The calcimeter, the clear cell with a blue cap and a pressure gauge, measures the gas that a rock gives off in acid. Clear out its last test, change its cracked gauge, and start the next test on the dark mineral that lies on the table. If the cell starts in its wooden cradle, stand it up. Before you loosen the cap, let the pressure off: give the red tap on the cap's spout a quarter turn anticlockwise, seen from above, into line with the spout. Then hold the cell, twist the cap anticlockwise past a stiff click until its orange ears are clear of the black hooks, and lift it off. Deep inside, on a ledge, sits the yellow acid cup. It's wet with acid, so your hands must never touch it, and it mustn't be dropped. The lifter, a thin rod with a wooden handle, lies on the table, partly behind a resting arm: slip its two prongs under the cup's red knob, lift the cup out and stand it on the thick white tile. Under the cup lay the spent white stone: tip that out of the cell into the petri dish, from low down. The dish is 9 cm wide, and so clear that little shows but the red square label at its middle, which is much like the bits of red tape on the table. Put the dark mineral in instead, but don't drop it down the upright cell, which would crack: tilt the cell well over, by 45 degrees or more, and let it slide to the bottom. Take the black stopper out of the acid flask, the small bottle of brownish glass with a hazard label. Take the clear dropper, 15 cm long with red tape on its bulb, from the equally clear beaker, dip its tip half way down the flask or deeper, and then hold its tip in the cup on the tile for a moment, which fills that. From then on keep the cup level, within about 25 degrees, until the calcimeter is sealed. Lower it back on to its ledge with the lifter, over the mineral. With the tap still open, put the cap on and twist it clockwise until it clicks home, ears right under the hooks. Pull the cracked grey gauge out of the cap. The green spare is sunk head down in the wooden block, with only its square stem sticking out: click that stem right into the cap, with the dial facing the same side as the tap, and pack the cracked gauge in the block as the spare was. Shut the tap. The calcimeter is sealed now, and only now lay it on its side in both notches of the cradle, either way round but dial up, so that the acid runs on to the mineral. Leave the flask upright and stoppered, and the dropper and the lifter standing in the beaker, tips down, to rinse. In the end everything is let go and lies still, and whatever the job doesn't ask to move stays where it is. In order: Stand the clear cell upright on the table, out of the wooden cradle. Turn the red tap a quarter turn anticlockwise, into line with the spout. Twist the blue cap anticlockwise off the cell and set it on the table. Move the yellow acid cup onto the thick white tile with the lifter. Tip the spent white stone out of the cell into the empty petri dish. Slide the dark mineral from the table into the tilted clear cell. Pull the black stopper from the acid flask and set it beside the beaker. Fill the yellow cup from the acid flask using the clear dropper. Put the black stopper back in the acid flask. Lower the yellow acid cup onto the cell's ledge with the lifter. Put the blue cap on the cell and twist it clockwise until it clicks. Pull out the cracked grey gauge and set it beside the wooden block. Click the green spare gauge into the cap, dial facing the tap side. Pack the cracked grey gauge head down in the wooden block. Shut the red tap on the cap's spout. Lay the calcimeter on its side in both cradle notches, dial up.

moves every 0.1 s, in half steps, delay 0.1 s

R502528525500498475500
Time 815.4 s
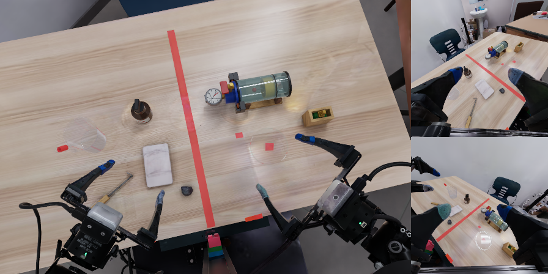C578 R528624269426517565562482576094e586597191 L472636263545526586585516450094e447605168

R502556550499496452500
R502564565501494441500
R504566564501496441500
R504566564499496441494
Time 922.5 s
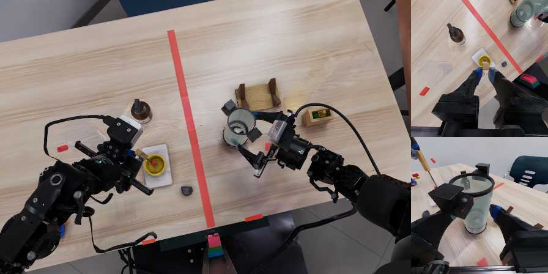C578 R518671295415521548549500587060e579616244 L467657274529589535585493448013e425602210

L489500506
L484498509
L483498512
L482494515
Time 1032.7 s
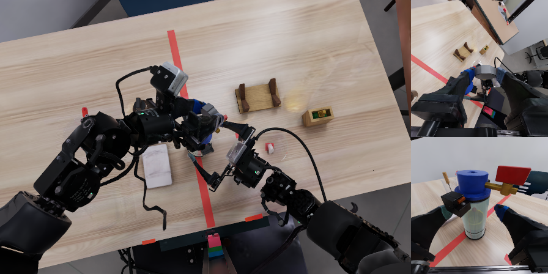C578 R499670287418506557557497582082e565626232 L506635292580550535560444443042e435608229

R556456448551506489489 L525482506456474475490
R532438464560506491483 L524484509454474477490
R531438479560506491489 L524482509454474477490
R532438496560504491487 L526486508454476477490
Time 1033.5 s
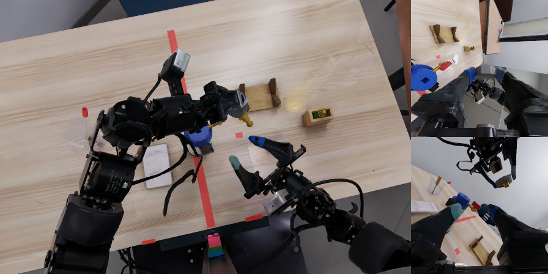C578 R517649280421472555558434548051e578621224 L515628294582547532550413500042e453622230

R526438515561506486493e500500494 L498504501e534518493
R530446513559512487490
R525452504558510485493
R516472503535506491500
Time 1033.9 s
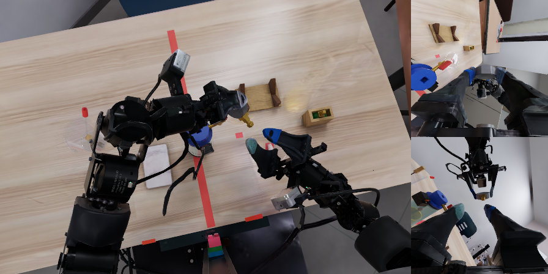C578 R522637283421458544551415512038e579620224 L515628294583547532549413501042e457624229

R506488500511500496500 L500504500e520508496
R496498495 Le520508496
R497498497 L502496499
hold
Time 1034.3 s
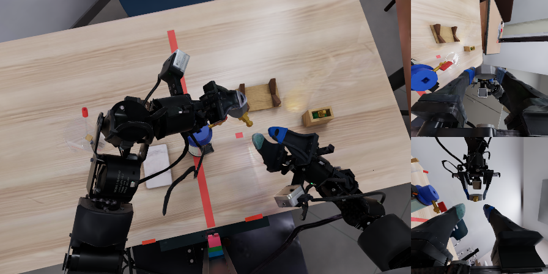C578 R524635283420456542549413503037e580620224 L515629295582547532549413501042e458625229

hold
hold
hold
hold
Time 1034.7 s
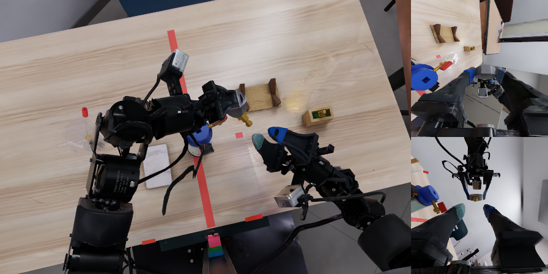C578 R524635283420456541549413503037e580620224 L515629295582547532549413501042e459625229

hold
hold
R490494508
R481490513502498499500
R480486517
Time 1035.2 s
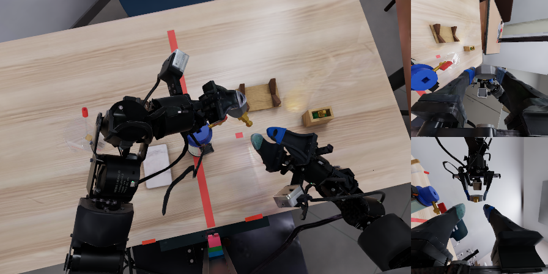C578 R522634284419456540548412502037e579620224 L515629295582547532549413501042e459625229

R487492511e479514492
R488494508498498501493e474516485
R491492509499500503493
R490492508
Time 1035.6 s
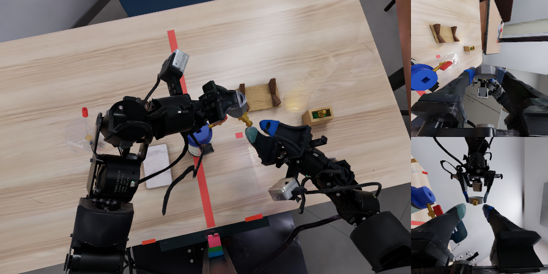C578 R520633286418457539547412503032e577622224 L515629295582547532549413501042e459625229

R489494510
R487492513e478512497
R491494509e475514494
R497494505
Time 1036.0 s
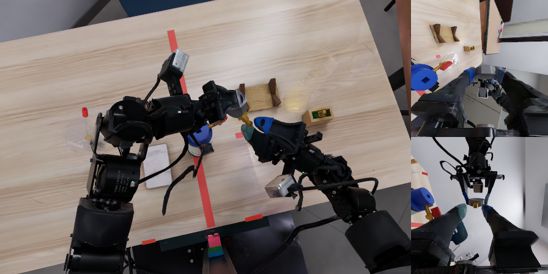C578 R518632287418457538547412503030e575623224 L515629295582547532549413501042e459625229

hold
R498500501500498500469
R498500501500500500469
R500502500498500501483
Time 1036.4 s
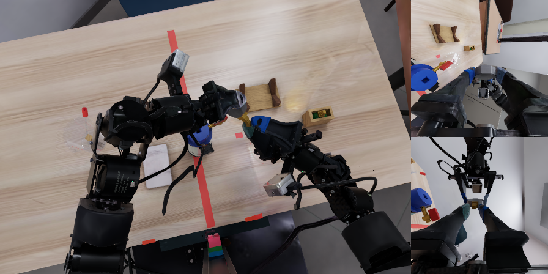C578 R517631287418457537547412502008e573624224 L515628294582547532549413501042e459625229

R501502502499500503492
R501500502501500502492
R501500502500500500492
hold
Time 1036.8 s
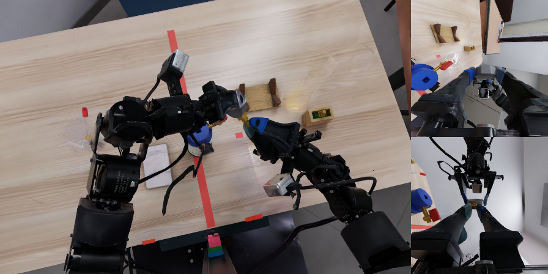C578 R517631287418456537548412503009e573624224 L515629294582547532549413501042e459625229

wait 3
L500500500500500500522
L500500500500500500522
L502500499500500500520
hold
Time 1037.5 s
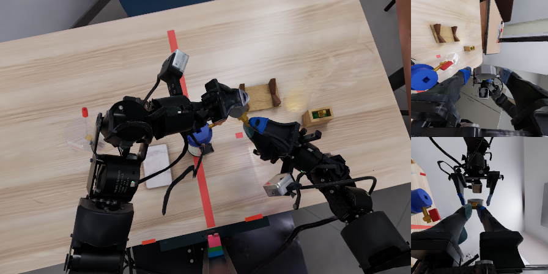C578 R517631287418456537548412503009e573624224 L515629294582547532549413501061e459625229

hold
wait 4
L481492494
L464482487
R524518496479514501492 L452476482
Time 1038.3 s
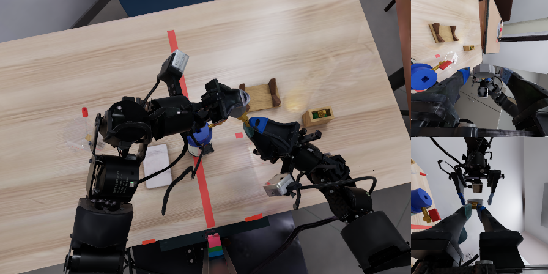C578 R517631287418456537548412503009e573624223 L514627294583546531549413501062e458625228

R549536494461528502492 L452476482e491502484
R558548485450530502492e508484417 L471486489e506506492
R557542487451532504492e503482421 L489494497
R556536490451534506492 L501496497
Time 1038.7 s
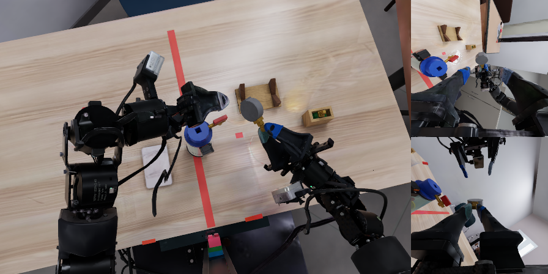C578 R527638287428469562550415517009e576621213 L506624291582547532549413501063e456625226

R550538486451530504492
R551534489451530504492
R547532489451528506492
R542530488453528505492
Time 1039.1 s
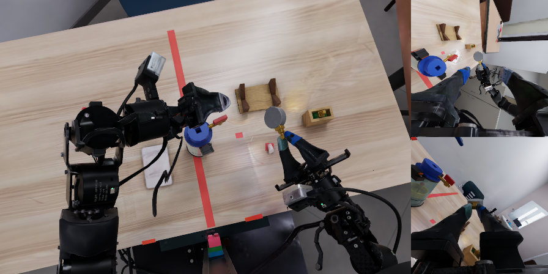C578 R538647285445494584559426533009e578615201 L506624291582547532549413501063e456625226

R540528489453526505492
R537524490451526506492
R535522491451526506492
R530520490452526508492
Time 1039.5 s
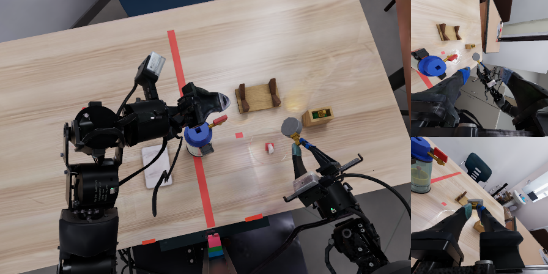C578 R548655283465528589570445545009e580609194 L506624291582547532549413501063e456625226

R529520492453526509492
R528520497453526509492
R530520501453526509492
R530522507452526508492
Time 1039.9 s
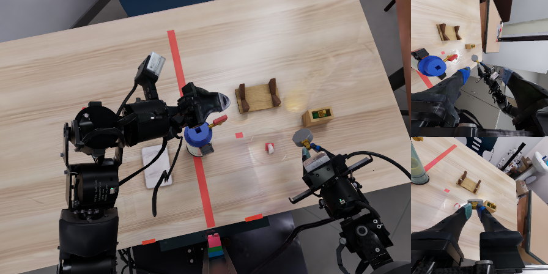C578 R554660282478555581581464546009e580608194 L506624291582547532549413501063e456625226

R528522516454528509492
R530524526454528509492e490546552
R532528534456530508492
R539534540456532506492
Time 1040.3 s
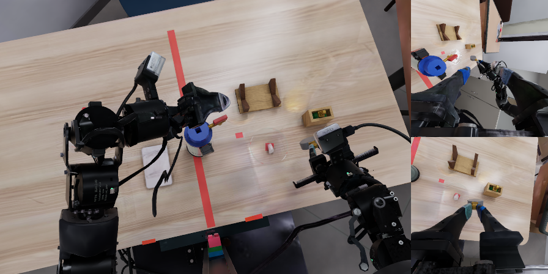C578 R560666285489581558593487535009e578615203 L506624291582547532549413501063e456625226

R539542540454534507492
R532548534464526506492
R520556523472518505492
R512554504484510501492
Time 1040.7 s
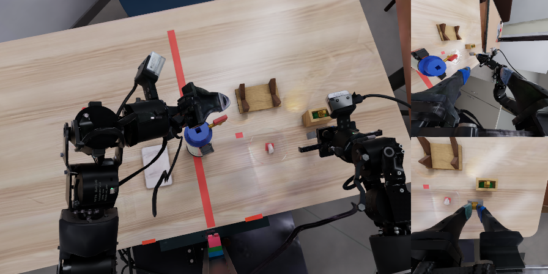C578 R566673292494592539598498520009e576622217 L506624291582547532549413501063e456625226

R504542499494504500492
R501524496
R497510497
hold
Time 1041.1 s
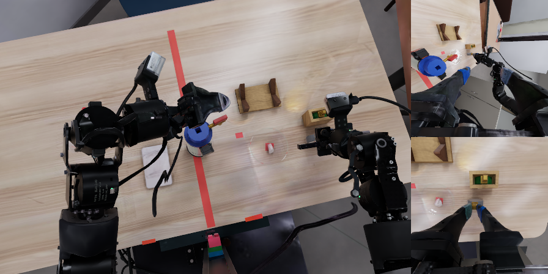C578 R568680292496594534599498517009e575623221 L506624291582547532549413501063e456625226

hold
R497504499
R497504499
hold
hold
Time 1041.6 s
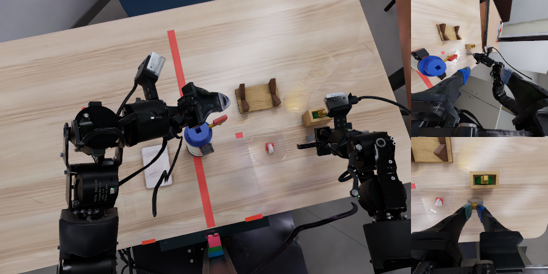C578 R568680292496594534598498517009e575623221 L506624291582547532549413501063e456625226

hold
R500500500500500500526
R500500500500500500526
R500500500500500500519
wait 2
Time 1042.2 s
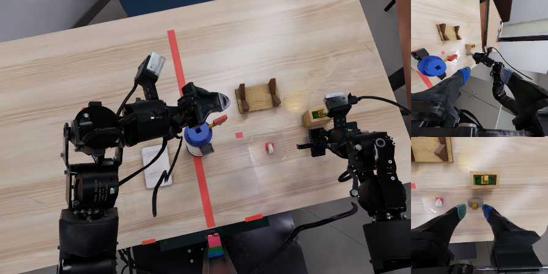C578 R567680292496594534598498517033e575623221 L506624291582547532549413501063e456625226

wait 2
R501480497
R503460495500498500500
R510442524
R521436552
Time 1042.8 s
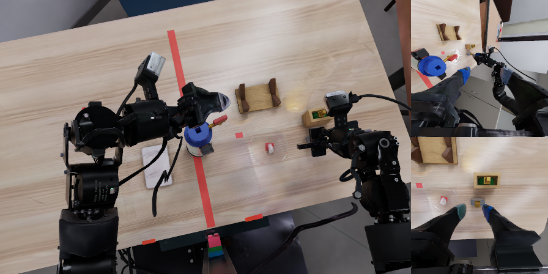C578 R567676292494594533598500519033e576622222 L506624291582547532549413501063e456625226

R519452563504502499495
R515482546501504497495
R511500528
R507504515
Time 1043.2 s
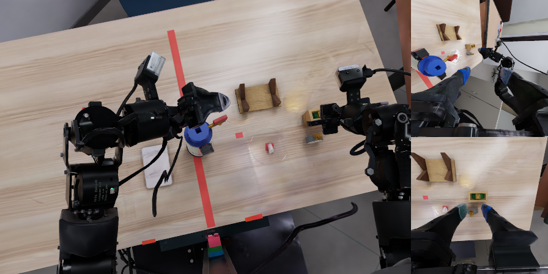C578 R569669303495594535598499517029e577621230 L506624291582547532549413501063e456625226

R507508508
R504516501e509494503
R503516501e508494504
R504514501
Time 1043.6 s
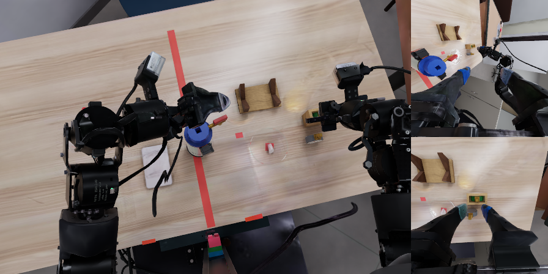C578 R570671304495594534598498518029e577621232 L506624291582547532549413501063e456625226

R504514501
R503516501
R503512501
R500506500
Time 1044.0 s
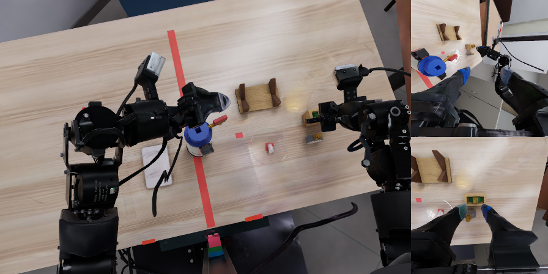C578 R571673304496594534599498517029e577621232 L506624291582547532549413501063e456625226

hold
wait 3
R501510502
R499518504498500501500
R499522503
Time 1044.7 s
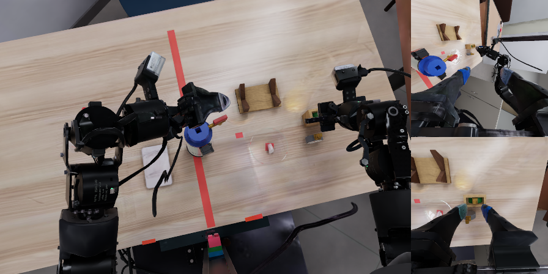C578 R571675304496594534599498517029e577621233 L506624291582547532549413501063e456625226

R499516503
R501514502498500501495
R499514503498500501495
R499514503
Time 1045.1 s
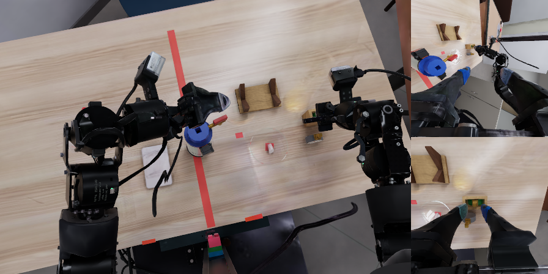C578 R571678305496594533599498517026e576621234 L506624291582547532549413501063e456625226

R499514503
R501510502
R500504500
R499500498498500501475
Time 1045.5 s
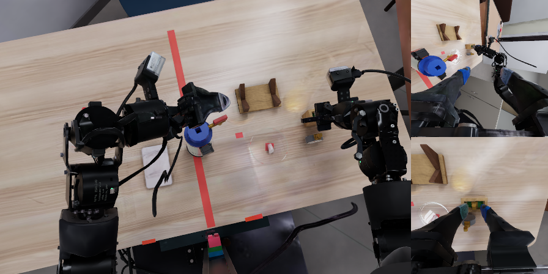C578 R571680306496594533599498517024e575622235 L506624291582547532549413501063e456625226

R499500498498500501475
R500500500500500500488
R499500498500500500492
R499500498500500500492
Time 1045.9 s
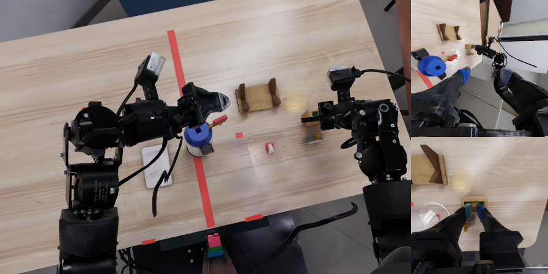C578 R570680306496594533599498517008e575622235 L506624291582547532549413501063e456625226

R500500500500500500492
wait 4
R500488500
R500478500
R499466503
R503462501
R506454504
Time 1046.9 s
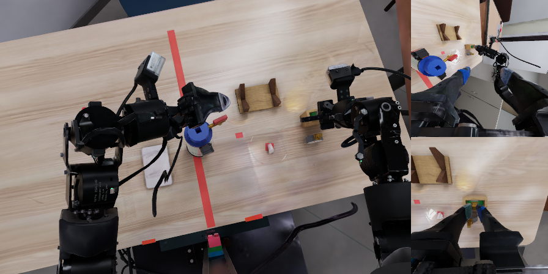C578 R569676305495595532598499518008e575621235 L506624291582547532549413501063e456625226

R503448503
R504444505
R503444503
R503464503
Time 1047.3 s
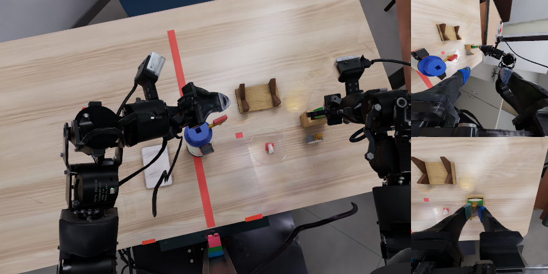C578 R569667305495595532598499518008e577620235 L506624291582547532549413501063e456625226

R502484506e511492503
R503496501e509492503
R504498501
hold
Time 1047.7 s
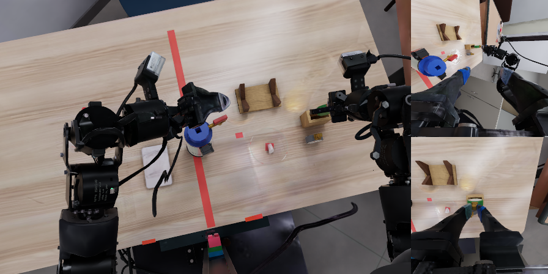C578 R570664306495594532598499517008e579619234 L506624291582547532549413501063e457626224

hold
R472468486511498522492 L495486485518488485500
R444438472521496546492 L490470470537478471500
R434420467528496554492 L492468456544474468500
R430420466530496553492e501500428 L494466456547470470500e577522382
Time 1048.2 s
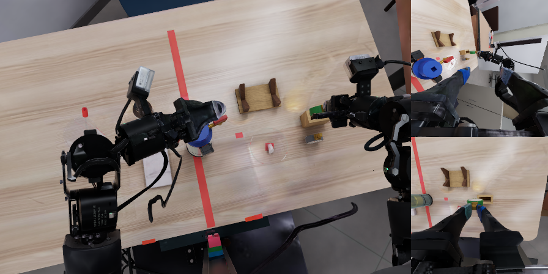C578 R563656302476588540597517519009e580619228 L505620287583531546539408491063e460629215

R427422465530496551492e493502429 L496468457547468472500e584506384
R427422463530494551492 L498472461546466474500
R421420465528496554492 L491470459544468475500
R419420466528498552492 L484466457543468471500
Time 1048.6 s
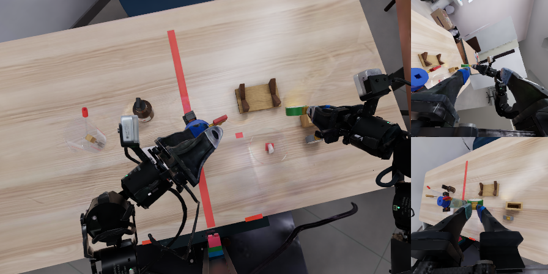C578 R545639294442559556581551530009e575621213 L504613278571491569525411462063e474629191

R414422470527498550492 L468460456542470467500e508468428
R412424470525498549492 L461456454543472465500e487472443
R413426468523496549492 L458458451541480465500
R411426462521492550492 L452454451540480461500
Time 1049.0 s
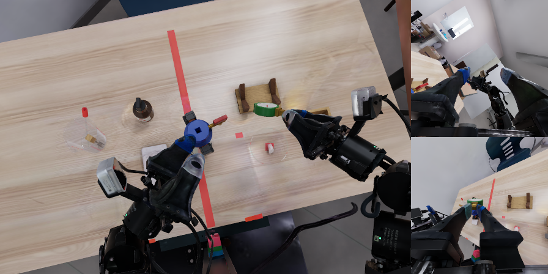C578 R531625289428530562562568540009e566623204 L496604271551457574517420442063e474624181

R417426458520488553492 L476478466525492479500e254448565
R419422453522484554492 L489492472517498488500e318452569
R429426450522482554492e498488475 L486504477506500494500
R432428449520478554492e514490485 L494510487
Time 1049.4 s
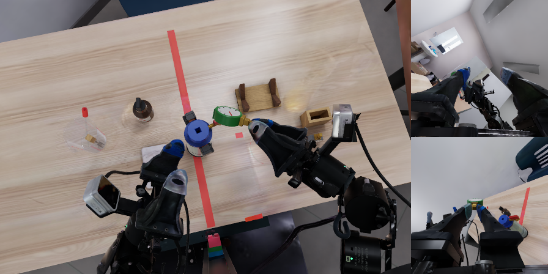C578 R514610281418491557530578555009e556623198 L492598266540440569511428432063e448619184

R437438445520474553492 L499506496e468486523
R443438447518476553492 L501504497e465486528
R467462471509488533492e497504505 L502504499
R489486493504496511492e513502506 L503504501
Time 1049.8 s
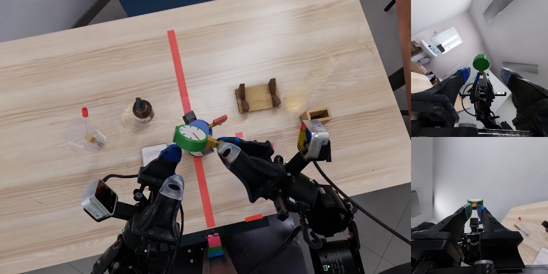C578 R502597270420456541494574567009e555622196 L492599265540440569510428432063e440616188

L501504502
hold
hold
hold
